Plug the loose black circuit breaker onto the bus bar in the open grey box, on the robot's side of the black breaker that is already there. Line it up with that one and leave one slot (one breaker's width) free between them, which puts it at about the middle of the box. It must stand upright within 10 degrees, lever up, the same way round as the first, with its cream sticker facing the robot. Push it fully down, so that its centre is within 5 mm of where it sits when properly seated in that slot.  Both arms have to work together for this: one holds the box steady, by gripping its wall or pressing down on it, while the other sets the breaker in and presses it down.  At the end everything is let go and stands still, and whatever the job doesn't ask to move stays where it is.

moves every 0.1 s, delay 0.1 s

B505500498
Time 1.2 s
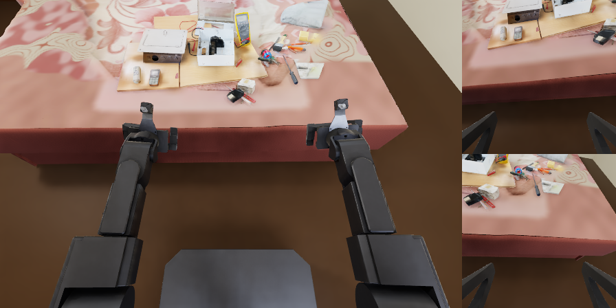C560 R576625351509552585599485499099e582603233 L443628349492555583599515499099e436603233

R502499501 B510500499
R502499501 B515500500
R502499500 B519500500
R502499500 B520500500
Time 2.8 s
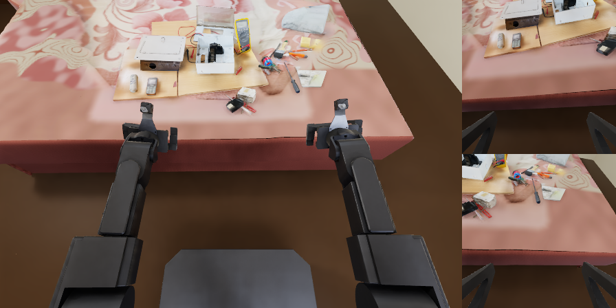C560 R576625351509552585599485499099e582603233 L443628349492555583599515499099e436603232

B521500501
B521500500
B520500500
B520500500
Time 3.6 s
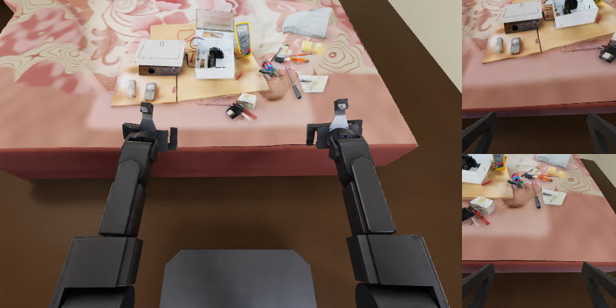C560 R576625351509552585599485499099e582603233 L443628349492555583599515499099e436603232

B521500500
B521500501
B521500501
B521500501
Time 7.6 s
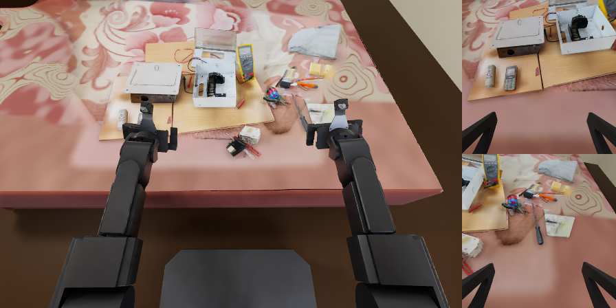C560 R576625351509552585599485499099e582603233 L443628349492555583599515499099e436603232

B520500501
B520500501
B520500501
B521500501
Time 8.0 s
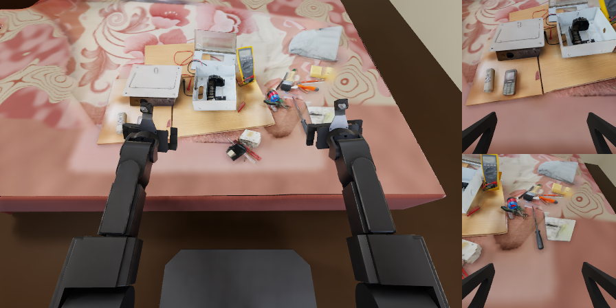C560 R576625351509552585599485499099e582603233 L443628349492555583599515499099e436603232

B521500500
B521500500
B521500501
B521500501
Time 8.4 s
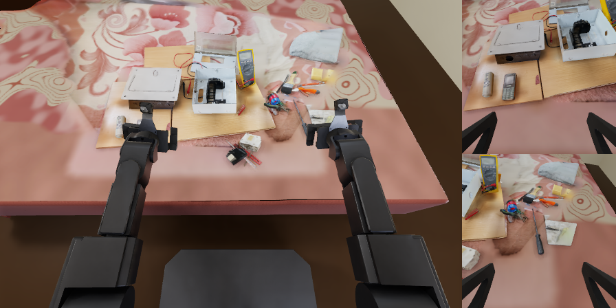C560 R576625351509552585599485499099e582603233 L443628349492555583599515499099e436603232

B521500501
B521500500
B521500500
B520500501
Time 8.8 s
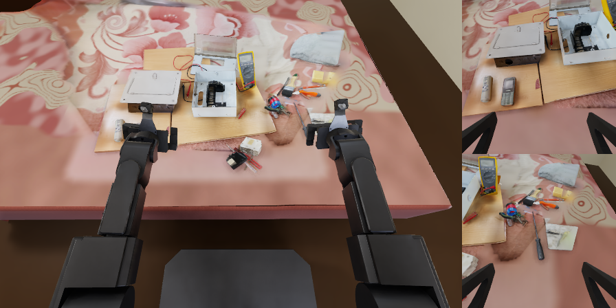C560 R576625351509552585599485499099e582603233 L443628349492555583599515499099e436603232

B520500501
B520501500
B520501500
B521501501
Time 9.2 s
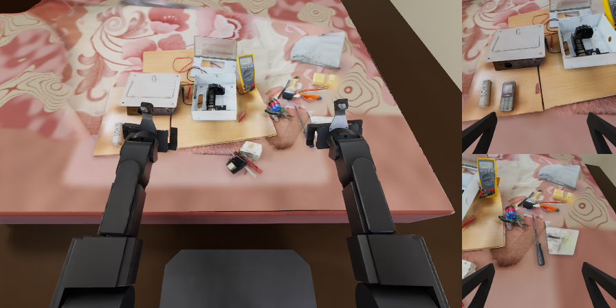C560 R576625351509552585599485499099e582603233 L443628349492555583599515499099e436603232

B521501501
B521500501
B521500500
B521500500
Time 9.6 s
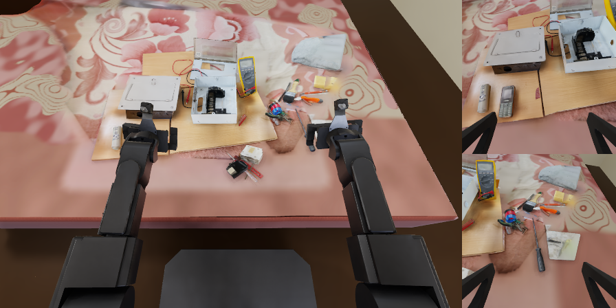C560 R576625351509552585599485499099e582603233 L443628349492555583599515499099e436603232

B521500501
B521500501
B521500501
B521501500
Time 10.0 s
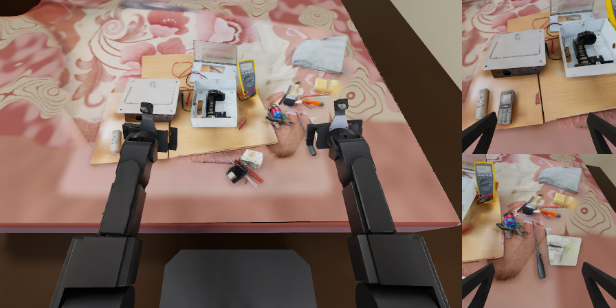C560 R576625351509552585599485499099e582603233 L443628349492555583599515499099e436603232

B520501500
B520501501
B520501501
B521500501
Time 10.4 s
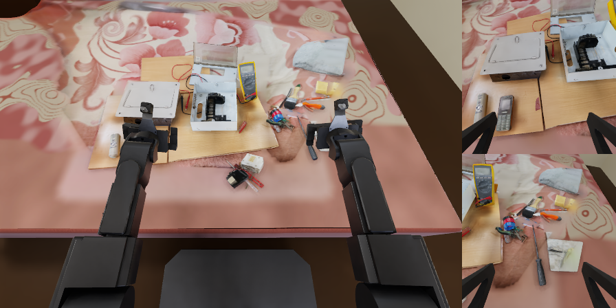C560 R576625351509552585599485499099e582603233 L443628349492555583599515499099e436603232

B521500501
B521500500
B521500500
B521500501
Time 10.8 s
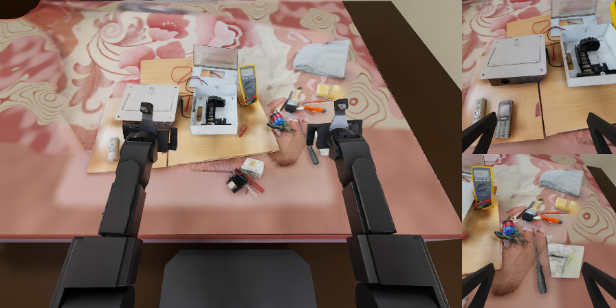C560 R576625351509552585599485499099e582603233 L443628349492555583599515499099e436603232

B521500501
B521501500
B520501500
B520501501
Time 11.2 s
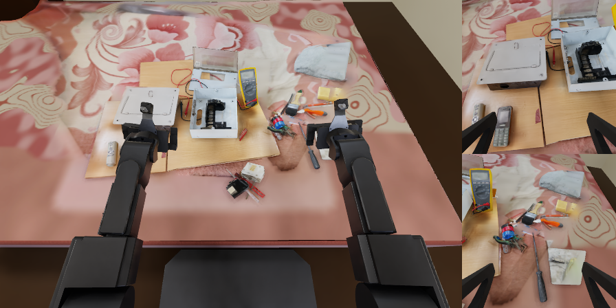C560 R576625351509552585599485499099e582603233 L443628349492555583599515499099e436603232

B520501501
B521500500
B521500500
B521500501
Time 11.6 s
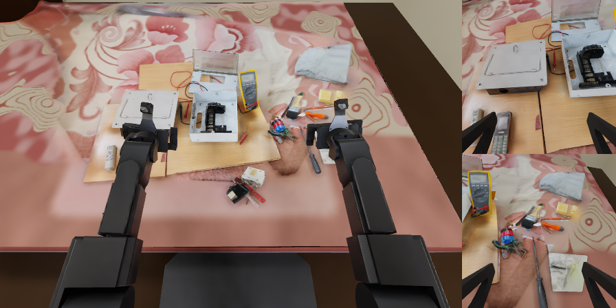C560 R576625351509552585599485499099e582603233 L443628349492555583599515499099e436603232

B516500501
B511501500
B506501500
hold
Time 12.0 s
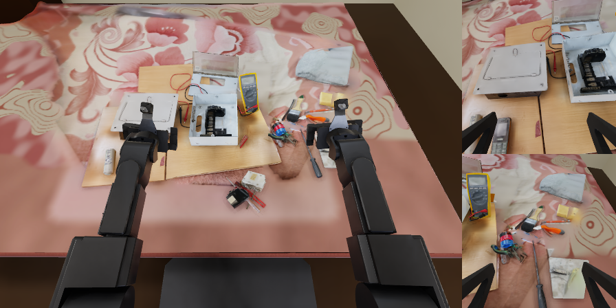C560 R576625351509552585599485499099e582603233 L443628349492555583599515499099e436603232

hold
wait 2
R492504495498494496500
R483508490496487492500
R480512487495484490500
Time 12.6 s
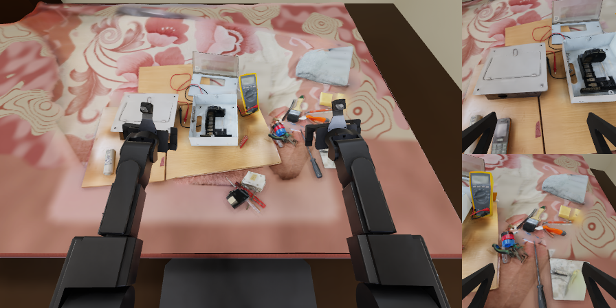C560 R574625351506553585598482505099e583603233 L443628349492555583599515499099e436603232

R483513483495485490500
R481513483495485491500
R479511484495484491500
R480511485495484490496
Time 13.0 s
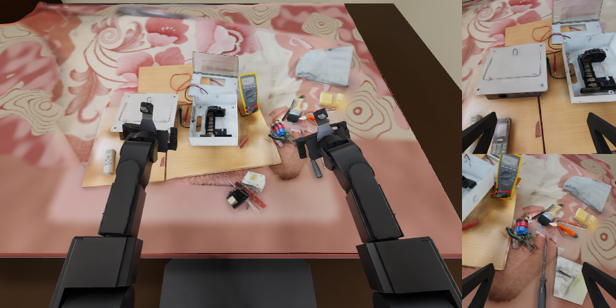C560 R566630346494559581591470528099e589601232 L443628349492555583599515499099e436603232

R481511485495485490495
R480512485495485490500
R479510486495484491500
R480509487495484491500
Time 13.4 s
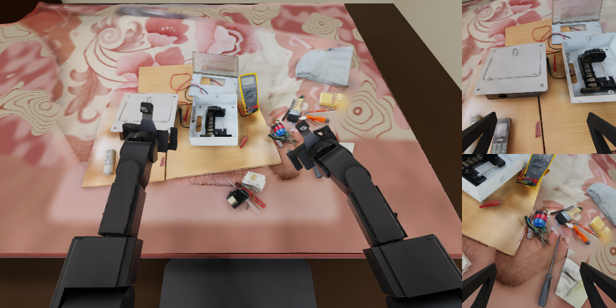C560 R556637339484568572576462553094e595599233 L443628349492555583599515499099e436603232

R481507489497484490500
R480504492497484491500
R480503493497484491500
R481503494497485491494
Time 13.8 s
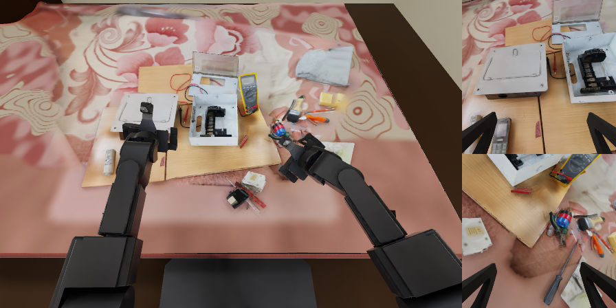C560 R547641333478575563556457571094e598597237 L443628349492555583599515499099e436603232

R481505493497485491494
R481506493497484490500
R482508491496484490500
R483508492496485490500
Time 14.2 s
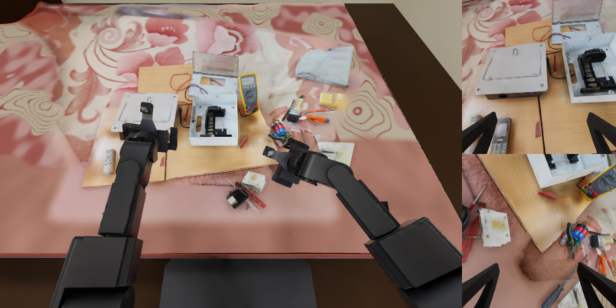C560 R538644328474581553532456584088e599595243 L443628349492555583599515499099e436603232

R484510492496485490500
R483510492496485491500
R481510492496485491500
R481510492496485490494
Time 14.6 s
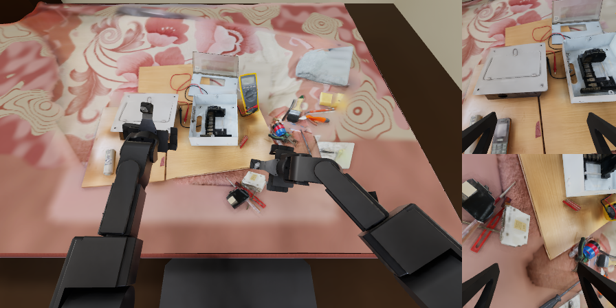C560 R532649323475588541507459591088e597593251 L443628349492555583599515499099e436603232

R479510492496485491494
R476509492496485492495
R478510491495485491500
R479510492496485490500
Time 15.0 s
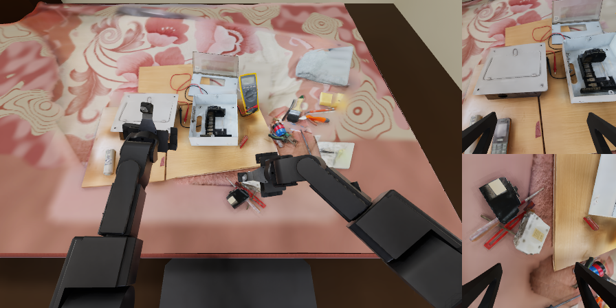C560 R524653317479593530481466592081e593592259 L443628349492555583599515499099e436603232

R478510493496485491500
R478510491496485491500
R480510492496485490500
R480511492495485491500
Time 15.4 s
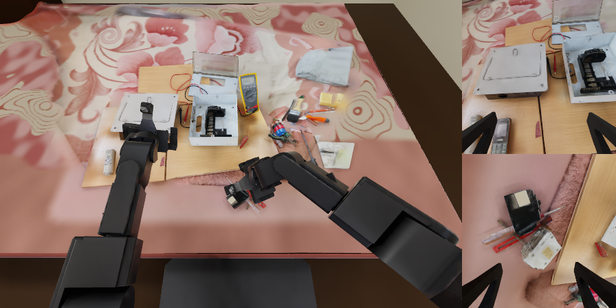C560 R516658312487597520457476587081e584591267 L443628349492555583599515499099e436603232

R481512494496486492500
R488517497498491494495
R494520499499496496495
R501519499499498497500
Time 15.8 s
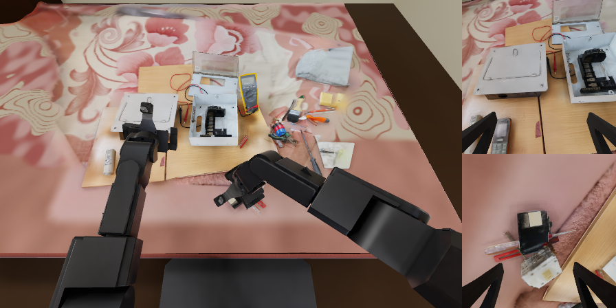C560 R510664309492599514444484581076e577589274 L443628349492555583599515499099e436603232

R502514502
R501510504
R500508504
R499507504
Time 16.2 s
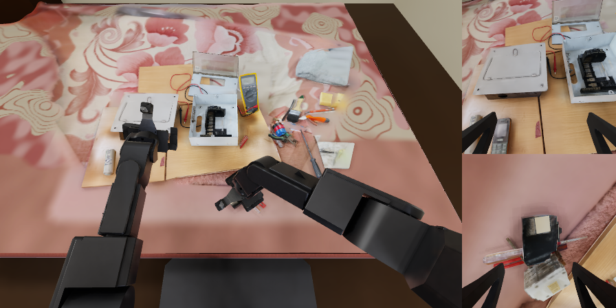C560 R511670309492599513443485581076e575589275 L443628349492555583599515499099e436603232

R499506504
R499506504
R499506504
R499504504
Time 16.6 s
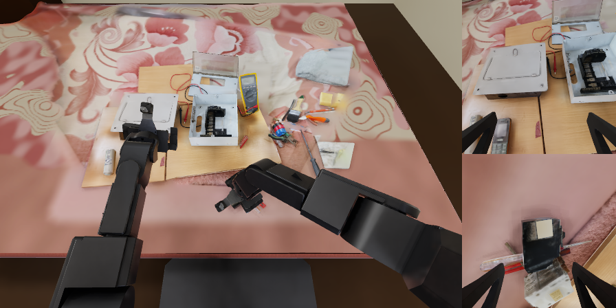C560 R511673309492599513443485581076e574589275 L443628349492555583599515499099e436603232

R500501505
R499499505
R499498505
R499498505
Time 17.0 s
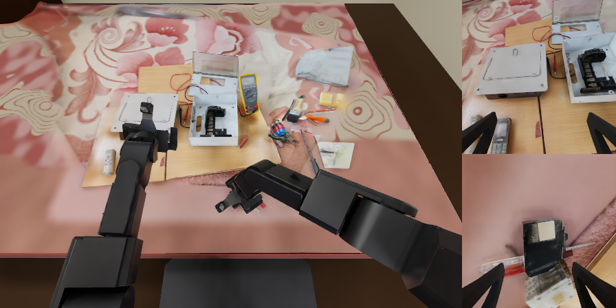C560 R511674309493599513443485581076e573589275 L443628349492555583599515499099e436603232

R498498505
R498498505
R499498503
hold
hold
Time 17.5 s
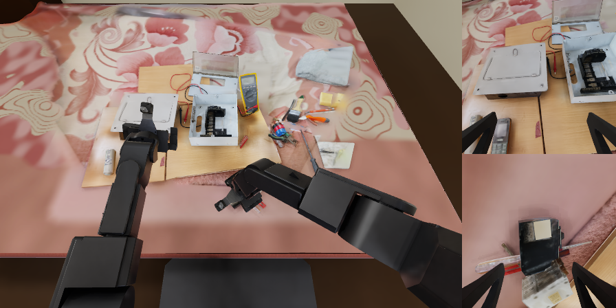C560 R511673310493599514443485580076e572589276 L443628349492555583599515499099e436603232

hold
R499507502
R498514503
R499515502
R500513501
R501510502
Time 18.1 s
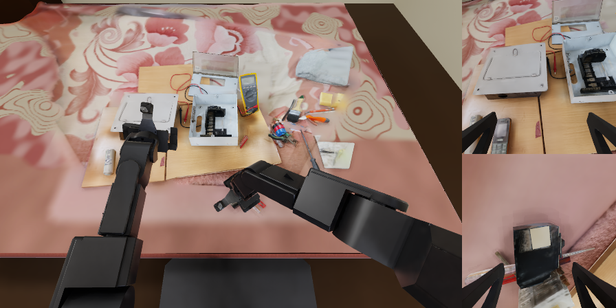C560 R509679311492599514442484580076e569589277 L443628349492555583599515499099e436603232

R501508501
R500505501
R500505500
R500506502
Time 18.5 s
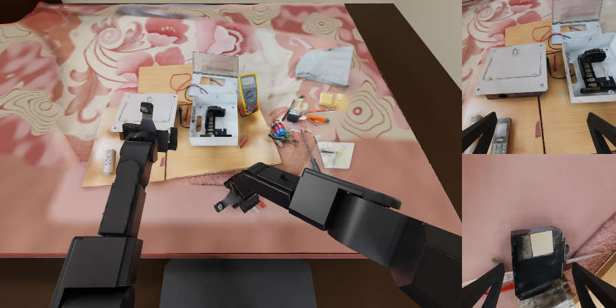C560 R509681311493599514443485580076e567588278 L443628349492555583599515499099e436603232

R500507501
R500505501
R500502500
hold
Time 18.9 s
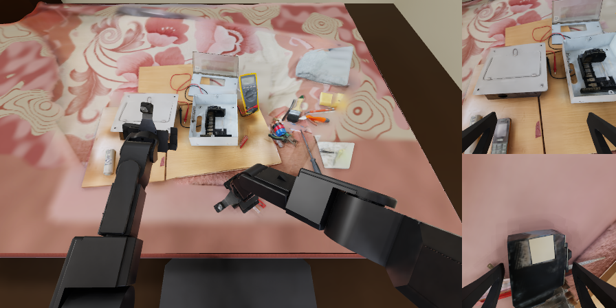C560 R509683311493599513443485581076e565588278 L443628349492555583599515499099e436603232

hold
hold
R499500501500500499460
R500500501500500499460
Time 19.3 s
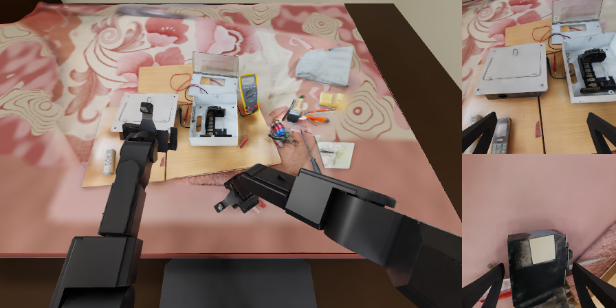C560 R509684311493599513443485581062e564588278 L443628349492555583599515499099e436603232

R499499500500499500474
R500499500500500500479
R501499500500500500479
R501500500499500500479
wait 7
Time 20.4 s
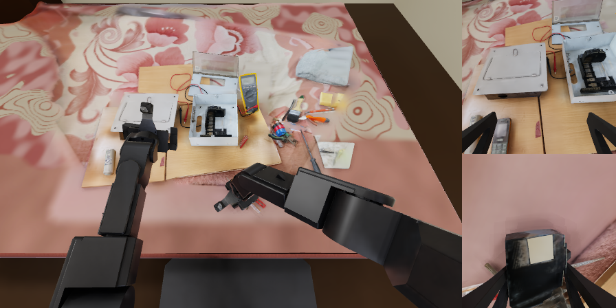C560 R509683312493599513442485580057e564588279 L443628349492555583599515499099e436603232

hold
R498488499 L509498501494499495500
R497477498 L517496501488498491500
R489465500502500504490 L524488507490498489500
R491461499502500504490 L524480512493498489500
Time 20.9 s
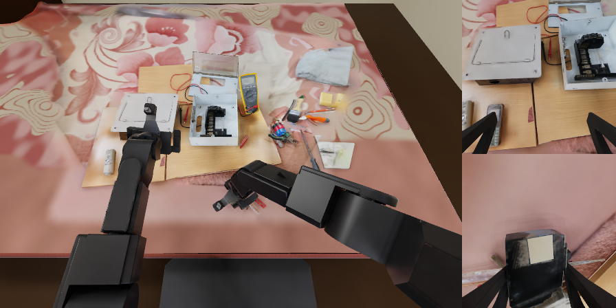C560 R509678312496599513442487580057e566588278 L447631347495567574600508499099e438603234

R492474496501500504490 L514484509496498493500
R489475501505499505490 L514487507495498492500
R491473503507499504490 L518490504490497490500
R490472509511498506490 L523485509490497489500
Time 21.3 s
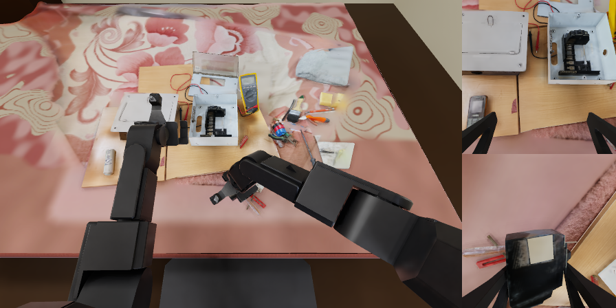C560 R507664316493597521442479578057e572587278 L454629347502579562600495503099e444603241

R490476515515498507490 L526485510490498488500
R491478517518497506490 L523489508489497488500
R492479515517497505490 L522492506488497488500
R491479515516497505490 L523495506487498488500e505492526
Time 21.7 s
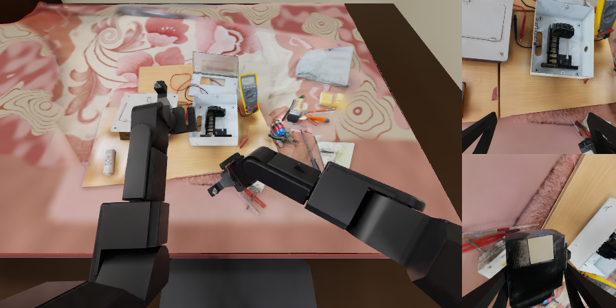C560 R504655326485589544442456569057e576587277 L464624349513587548598480509099e450602250

R491478517517496506490 L523495506487498489500e501491526
R492481516517496505490 L520495506487499492500
R494481518517497505490 L522495505487498490500
R492483521517497505490 L527495505487498488500
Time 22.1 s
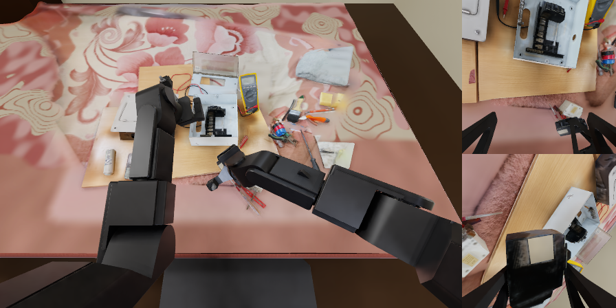C560 R500647334477573564444436553057e579586277 L471622350525592531593469518099e451598260

R493486522517497505490 L528495505486498487500e480483529
R495490523517498504490 L523496505486498489500e456477534
R499495523516499503490 L504500505488501499500
R498496522515499503490 L509505504490500496500
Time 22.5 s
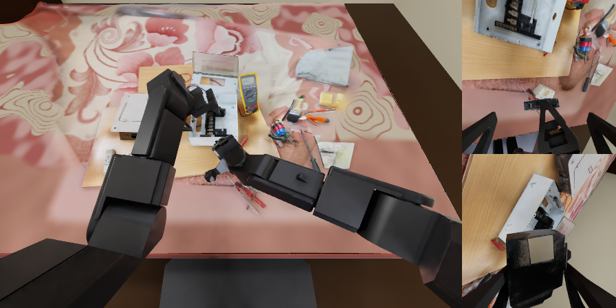C560 R497641343469554578448421534057e578586278 L482620350541590516585456528099e447593269

R497496520514499502490 L517509502493500497500e496488516
R494497514510499502490 L517510500494500497500e495490512
R495498510507499501490 L504510502498501502500
R497498508506499501490 L497509505
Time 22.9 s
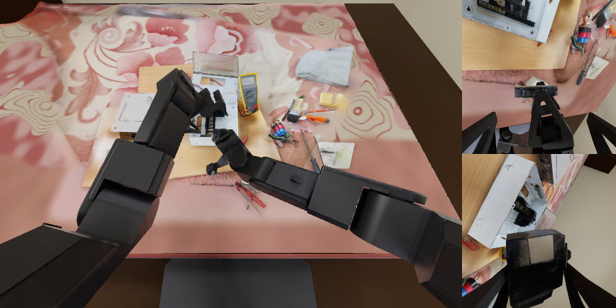C560 R497639351467537586451415518057e576586279 L488623350545589508583455532099e443589275

R497497508505500501490 L500510502e492493506
R497497506504500501490 L503508501e490492507
R495496505504499501490 L496508503499501503500
R496496506505499501490 L498505504
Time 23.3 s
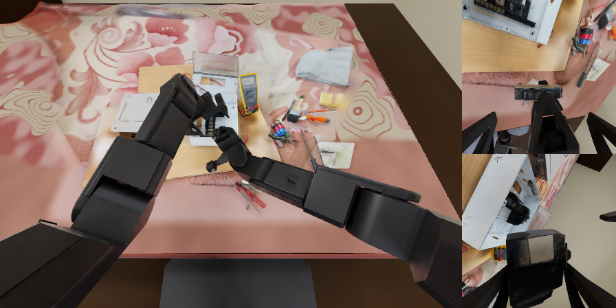C560 R496638354465530589453413511057e573586280 L489627351546589508583455533099e442588276

R496497506505500501490 L501506503
R497498504503500501490 L503505502e494493506
R497498502 L503502501e493493506
R498498501 L495500503501501503500
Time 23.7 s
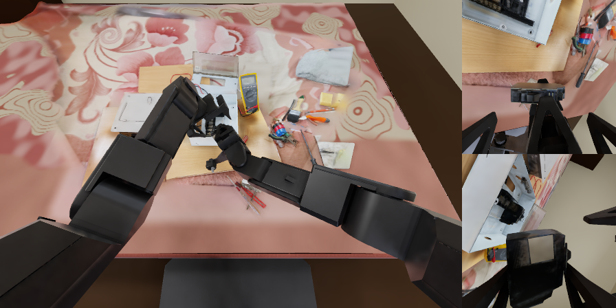C560 R496638355465526590454412508057e572586280 L491629351547588506582453533099e441587277

R497497500 L492499504
R497497500 L494499504
R496497500 L495499503
R496497500 L496499503
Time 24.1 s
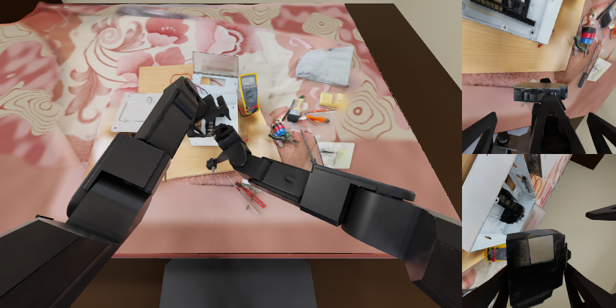C560 R496638356465526590453412508057e572586280 L491629351546588507583454533099e440586278

R497497500 L496499503
R499498500 L497499502
L498500501
hold
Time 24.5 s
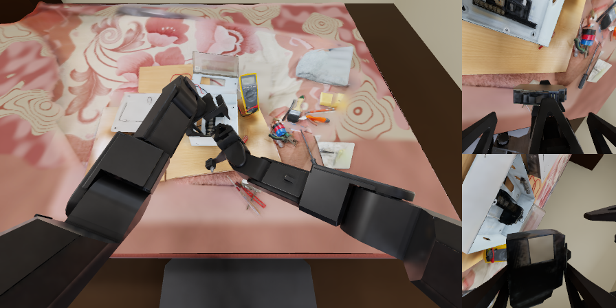C560 R495638356464526590454412507057e571586280 L490629351546589507583455533099e440586278

hold
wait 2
L506508501501501500500
L510515502502502500500
L511514498
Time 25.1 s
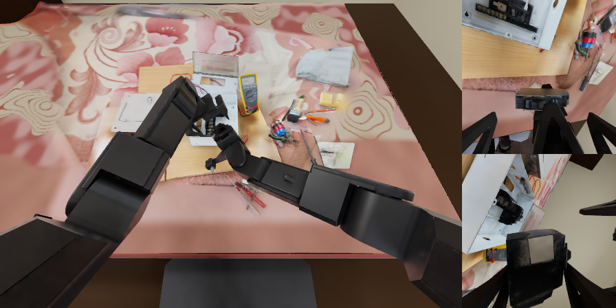C560 R495638356464526590454412507057e571586280 L489631353544589509584455531099e440586278

L514512497
L514512498e504498504
L513511497499501499500e503497504
L508509498
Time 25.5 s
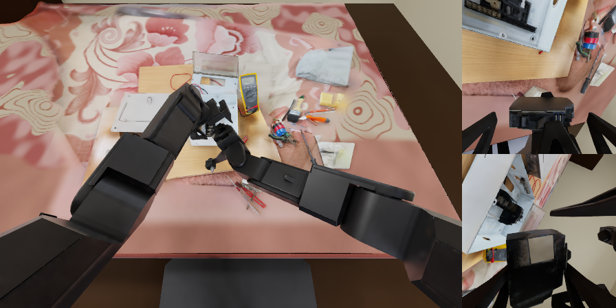C560 R495638356464526590454412507057e571586280 L493636353545589509584455531099e442586279

L507507499
L509507498
L512506498
L512503498
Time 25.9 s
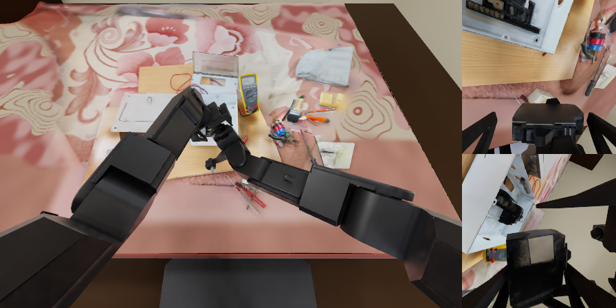C560 R495638356464526590454412507057e571586280 L493639353544589509584456531099e442586279

L510503499
L509503499
L509502498499501498460
L510500498499501498460
